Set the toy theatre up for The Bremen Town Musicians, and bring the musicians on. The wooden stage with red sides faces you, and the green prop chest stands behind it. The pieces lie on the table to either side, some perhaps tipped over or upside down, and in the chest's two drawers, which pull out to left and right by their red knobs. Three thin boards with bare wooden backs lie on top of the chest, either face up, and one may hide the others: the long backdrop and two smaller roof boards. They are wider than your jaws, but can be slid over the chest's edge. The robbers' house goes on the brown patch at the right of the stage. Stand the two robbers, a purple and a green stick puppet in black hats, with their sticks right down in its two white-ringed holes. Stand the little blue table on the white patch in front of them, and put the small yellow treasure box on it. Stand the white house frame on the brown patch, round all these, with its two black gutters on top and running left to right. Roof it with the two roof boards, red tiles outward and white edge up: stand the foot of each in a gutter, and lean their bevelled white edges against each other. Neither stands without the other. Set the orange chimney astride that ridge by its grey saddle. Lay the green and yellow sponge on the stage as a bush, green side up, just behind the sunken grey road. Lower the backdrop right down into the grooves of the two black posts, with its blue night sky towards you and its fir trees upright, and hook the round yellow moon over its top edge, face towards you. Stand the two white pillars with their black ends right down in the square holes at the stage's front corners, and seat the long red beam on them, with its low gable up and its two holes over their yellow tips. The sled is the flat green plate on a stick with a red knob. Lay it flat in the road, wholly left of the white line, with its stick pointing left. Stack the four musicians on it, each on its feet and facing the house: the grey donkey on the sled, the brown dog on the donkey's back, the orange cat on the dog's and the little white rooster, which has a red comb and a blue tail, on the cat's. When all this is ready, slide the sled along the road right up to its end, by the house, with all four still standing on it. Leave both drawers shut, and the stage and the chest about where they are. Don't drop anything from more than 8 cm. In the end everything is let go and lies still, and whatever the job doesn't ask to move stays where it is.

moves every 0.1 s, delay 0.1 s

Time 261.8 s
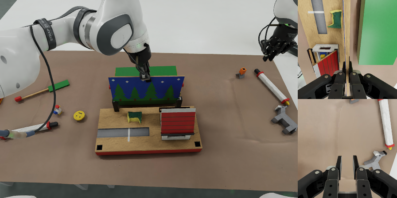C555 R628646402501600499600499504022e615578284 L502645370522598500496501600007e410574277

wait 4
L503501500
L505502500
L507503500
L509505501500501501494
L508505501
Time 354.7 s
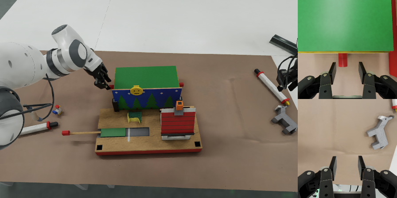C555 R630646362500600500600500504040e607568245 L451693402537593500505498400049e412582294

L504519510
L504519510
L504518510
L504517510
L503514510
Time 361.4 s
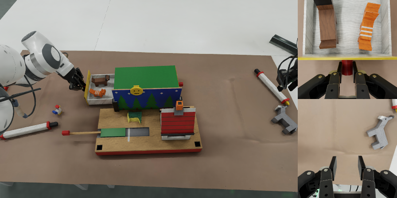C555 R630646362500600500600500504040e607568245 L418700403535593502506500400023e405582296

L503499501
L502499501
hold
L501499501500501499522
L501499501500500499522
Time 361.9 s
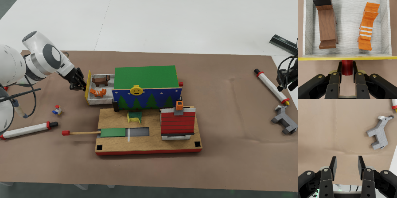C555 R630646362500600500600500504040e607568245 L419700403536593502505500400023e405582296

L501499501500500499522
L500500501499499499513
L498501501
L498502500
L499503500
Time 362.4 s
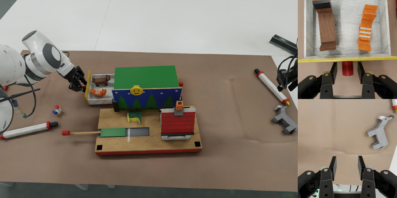C555 R630646362500600500600500504040e607568245 L419699403536593502503501400045e404582296

L500502501
L501502501
L501502502
L501502502
L500502502
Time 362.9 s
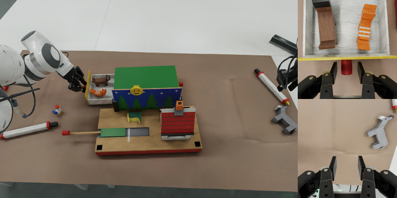C555 R630646362500600500600500504040e607568245 L419699402537593502504500400045e404582296

L494489502
L488476502
L473464500
L459455497
L447450492
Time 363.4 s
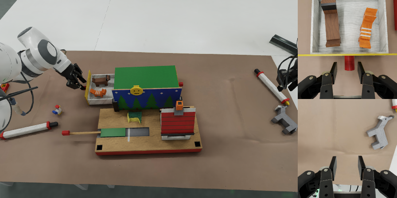C555 R630646362500600500600500504040e607568245 L416694404538593502505500400045e403582295

L441449489
L457463489500502503500
L475478490501502503500
L491492492501503503500
L498500493500504503500
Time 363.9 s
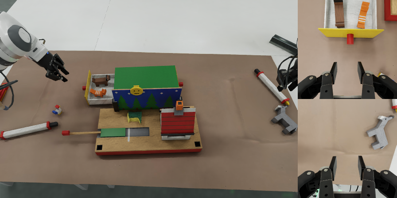C555 R630646362500600500600500504040e607568245 L400680404538592503508499400045e398579291

L499502493500504503500
L498502493500504503500
L499501494500503502500
L500501495
L500500496
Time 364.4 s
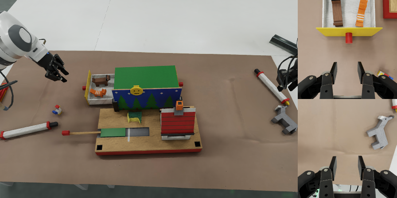C555 R630646362500600500600500504040e607568245 L400680403537593501505499400045e398579291

L500499497
L500498498
L499498498
L499498499
hold
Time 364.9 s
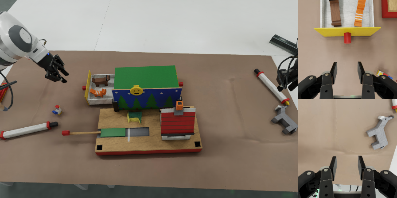C555 R630646362500600500600500504040e607568245 L400680402536593501504499400045e398579290

hold
hold
hold
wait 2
R509512500500496500518
R519523500500493500518
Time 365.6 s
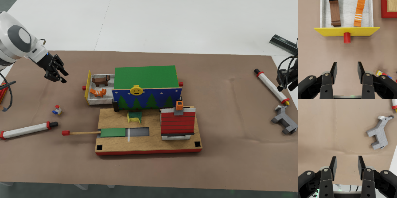C555 R630646362500600500600500505040e607568245 L400680402536593501505499400045e398578290

R525531500500491500517
R530539500500490500505
R532542499500489499500
R529540498501488499500
R529540497501488499500
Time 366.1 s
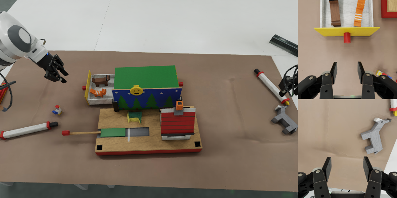C555 R640656362500600499599500514058e608569249 L400680402536593501505499400045e398578290

R529540497501488499500
R528538497501488500500
R529538497501488500500
R529539498501488500500
R526538498501488500500
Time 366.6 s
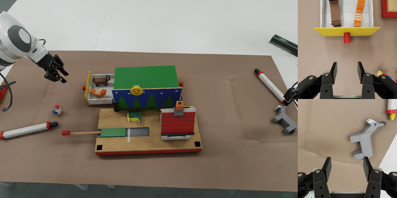C555 R651670361501600499596500527058e610569255 L400680402536593501505499400045e398578290

R525540499501488501500
R524539499502489501500
R521537500502490502500
R514528500502493503500
R508525500502495503500
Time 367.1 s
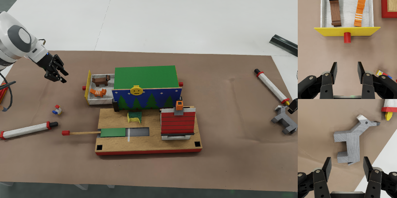C555 R662682361503600498592498540058e611570263 L400680402536593501505500400045e398578290

R503523501502496503500
R500521502503497503500
R499520501503497503500
R499518500503498502500
R499516499503498502500
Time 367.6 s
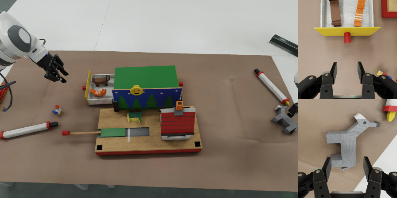C555 R666689361502600498590499544058e611572269 L400680402536593501505500400045e398578290

R498514499503499503500
R498514499503499503500
R498514499503499503500
R498512499503499502500
R497509499502499502500
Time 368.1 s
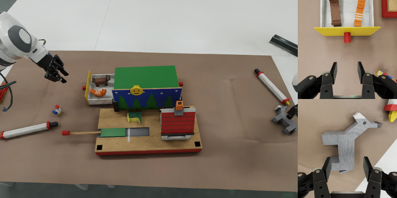C555 R667693361502600498589499545058e612573271 L400680402536593501505499400045e398578290

R496507499502499503500
R495505499503499503500
R495504500503499503500
R496503500503499502500
R496503499
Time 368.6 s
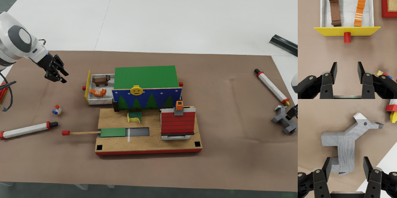C555 R667695361502600498589499545058e612573272 L400680402536593501505499400045e398578290

R497502498
R497500498
R498499499
R498497499
R499497500
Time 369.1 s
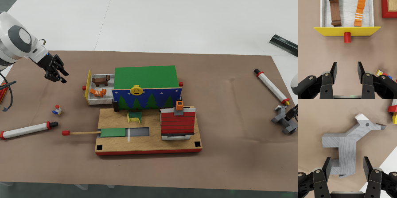C555 R666696361501600500589499546058e612573272 L400680402536593501505499400045e398578290

R499497499
R499497499
R499498499
R499498499
hold
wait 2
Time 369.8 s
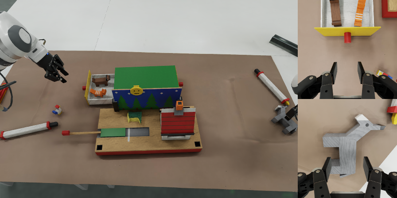C555 R666695361501600500589499546058e612573271 L400680402536593501505500400045e398578290

hold
R500508499
R500515499
R500519500
R501517502
R502517504
R503517505
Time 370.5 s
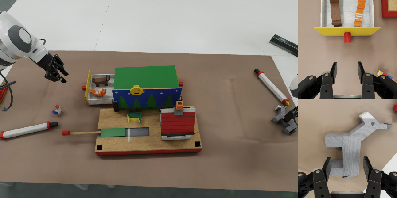C555 R665698359500600500589500546058e612573271 L400680402536593501505500400045e398578290

R503518506
R504518506
R504518506
R504518506
R503516506
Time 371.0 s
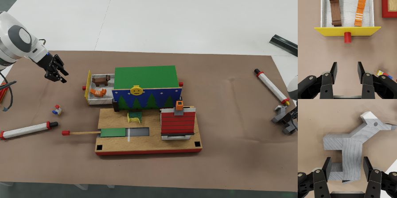C555 R665702359500600501589500546058e612573273 L400680402536593501505500400045e398578290

R503513506
R503510506
R503508506
R503507506
R503506505
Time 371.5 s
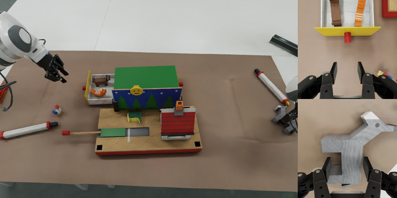C555 R665704359500600501589500546058e612574275 L400680402536593501505500400045e398578290

R503505505
R503502504
R502500504
R502498503
R501498501
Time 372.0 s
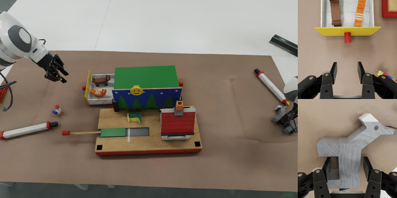C555 R666706360501600500589499546058e612575277 L400680402536593501505500400045e398578290

hold
R499499498
R498499498
R498499498
R498499498
R498499498
R498499498
R498499499
hold
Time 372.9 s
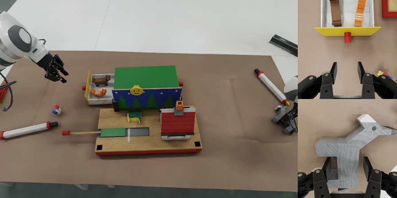C555 R666705361501600500589499546058e612575277 L400680402536593501505500400045e398578290

hold
hold
R500499500500500500460 L500500500500500500510
R500499500500501500460 L500500500500500500510
R500499500500501500460 L500500500500500500509
R500499500500501500460
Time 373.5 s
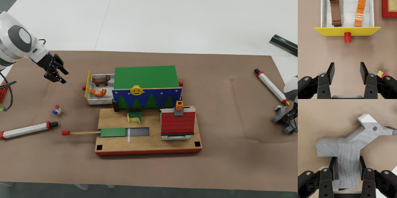C555 R666705361501600500589500546038e612575278 L400680402536593501505500400055e398578290

R500499500500500500465
R500499500500500500465
R500499500500500500465
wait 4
R498482500500502500490 L512489493497493498500
R496465500499503500490 L523478486494486495500
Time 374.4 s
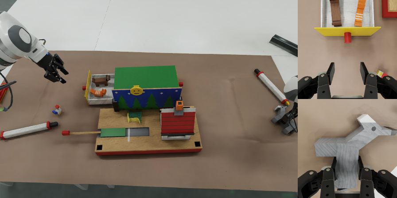C555 R666705360500600500589500546035e612575277 L400680402536593501505499400055e398578290

R488453499497508499490 L530472481492483494500
R482448497495512498490 L532467478493483494500
R477450495494515496490 L531466475493483494500
R482466496495511496490 L522475477496488496500
R483469496495512495490 L521478475495488496500
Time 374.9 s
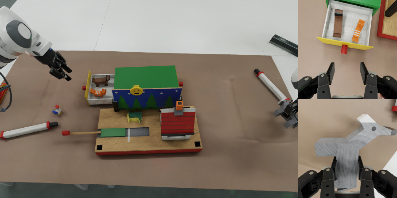C555 R660690361498600496594504535035e611572269 L409672400542591500523490403055e399576286

R484470495493513494490 L522478474495487495500
R483466495492515494490 L526476472494485495500
R488473497494511494490 L521481476495488496500
R487470498494512494490 L521479475495488496500
R487468496493513494490 L522478474495487495500
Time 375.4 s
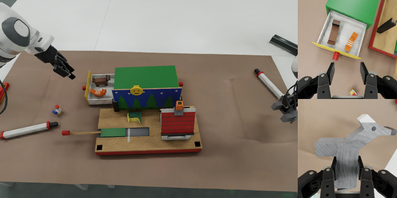C555 R651678360497599489598505520035e609570264 L416665395546589501536482409055e398574279

R484463496492516493490 L525476472494485495500
R489471498494512493490 L520481475496488496500
R489470499494512493490 L521479474495488496500
R488469497494513493490 L522478474495487495500
R485464497493516493490 L525476473494485495500
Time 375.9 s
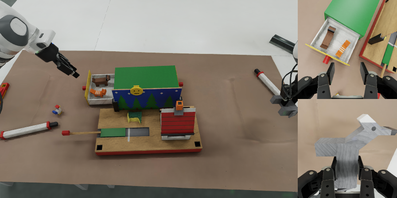C555 R643666359496598482600505504035e608570262 L423658391550587502548474417055e397572273

R490472499495512493490 L520482476496488496500
R488470500494512493490 L520481474495488496500
R486469499494514494490 L521480474495487495500
R483464498493516494490 L524478473494485495500
R488473501495513494490 L519482476496488496500
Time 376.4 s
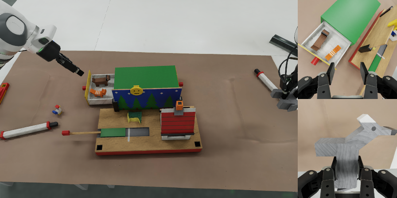C555 R636653357495597475599502487035e607570261 L430651386554584503559465427055e397570266

R485472503495513495490 L519481476496488497500
R483471503494515496490 L520480476496486496500
R478467503493518496490 L523478475495484496500
R484476506495514496490 L518484478497488497500
R483476508494514496490 L518483478497487497500
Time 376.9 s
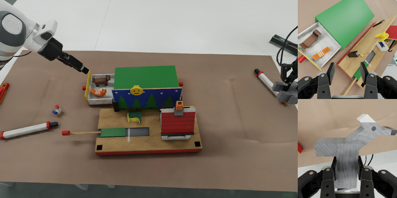C555 R629640355493595469596497472035e607570262 L438644381558582505567456440055e396570259

R480476508493516496490 L519482478496485496500
R477472508492518496490 L522480477495483495500
R467468509491522495490 L528474473494480495500
R459466509490524495490 L532470469493478494500
R454474508490524495490 L532469469493478494500
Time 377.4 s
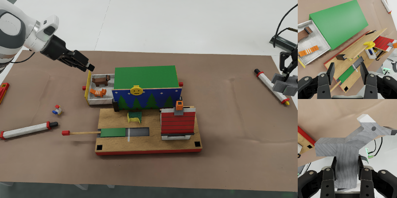C555 R619627353488592463588493454035e606570265 L446636376561579508573448456055e395569252

R454482509490523494490 L530471469494479494500
R460491509491521494490 L524477472495481495500
R460498508491520495490 L521480474495481496500
R458502507491520495490 L520481475495482496500
R456504506491520495490 L520481476495482496500
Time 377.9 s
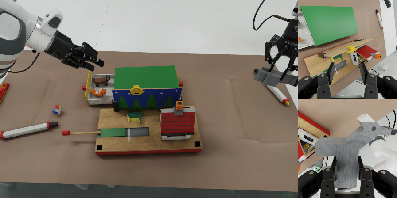C555 R601619353480588457574485435035e604571269 L458625368564576514577439479055e395570241

R454505505491520495490 L520480476495482496500
R453505504491520495490 L519480477495481496500
R453506503491520495490 L518480477495481496500
R467507504493515496490 L510487481498485497500
R467509503493515496490 L509488482498485497500
